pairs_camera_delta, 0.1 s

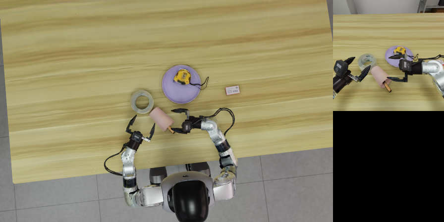R 31 42 1265, -95 -10 31, 1 94 34, 83. L -97 46 1238, 41 -89 18, -91 -42 0, 84. Camera 1412, 0 -7 -100

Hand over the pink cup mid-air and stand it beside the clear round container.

R: position x=+5 y=+2 z=+2 rotation rx=+7.5 ry=+4.5 rz=-7.3 grip=+1 | L: position x=+0 y=+0 z=+0
